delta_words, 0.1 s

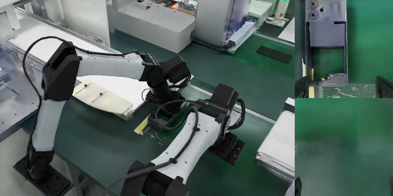R 190 649 506, 27 89 37, 80 0 -60, 97. L 73 708 734, 25 90 36, 80 2 -60, 74. Camera 822, 0 67 74, 100 0 0

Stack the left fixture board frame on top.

R right 0 tipaway 0 open 1 L left 16 up 42 near 8 tipaway 1 ccw 1 tipright 1 open 24
